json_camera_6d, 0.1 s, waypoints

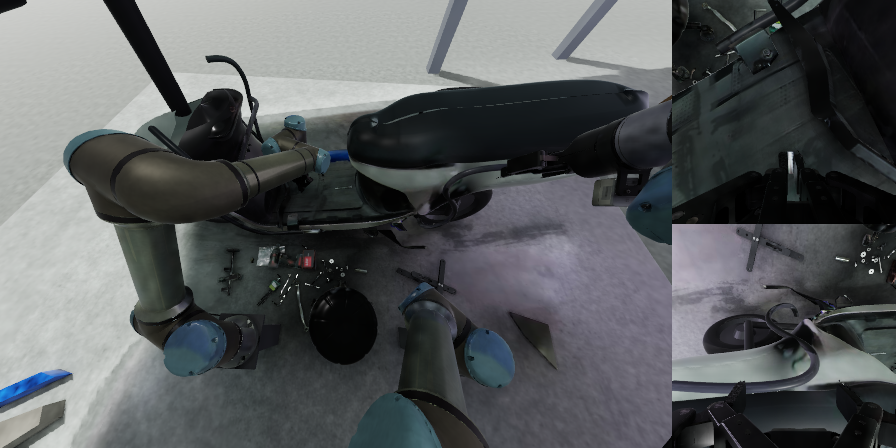R 422 -116 425, 4 -2 100, -100 0 4, 88. L -168 -172 912, -8 60 79, -86 -44 25, 9. Camera 1120, -1 -46 -89
{"right": {"position": [0.422, -0.116, 0.425], "rotation": [0.002, 1.000, 0.019, -0.999, 0.001, 0.036], "gripper": 0.088}, "left": {"position": [-0.168, -0.172, 0.912], "rotation": [-0.497, 0.665, -0.557, -0.864, -0.438, 0.248], "gripper": 0.009}}

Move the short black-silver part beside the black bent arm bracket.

{"right": {"position": [0.422, -0.116, 0.425], "rotation": [0.002, 1.000, 0.019, -0.999, 0.001, 0.036], "gripper": 0.088}, "left": {"position": [-0.189, -0.175, 0.913], "rotation": [-0.744, 0.483, -0.462, -0.654, -0.670, 0.352], "gripper": 0.000}}
